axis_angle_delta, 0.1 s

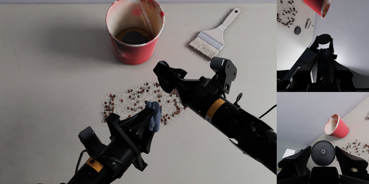R 300 -71 247, 71 63 -30, 9 -51 -86, 74. L 191 -26 270, 78 -61 -11, 37 31 88, 25. Camera -2 -8 850, 40 1 -92, 0 -100 -1

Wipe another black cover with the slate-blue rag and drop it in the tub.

right position: 4.2 1.0 -0.4; rotation: -0.93 -0.35 -0.13 7.2; gripper: 3.2
left position: 0.4 1.9 -1.2; rotation: 0.42 0.40 0.82 2.5; gripper: 0.0
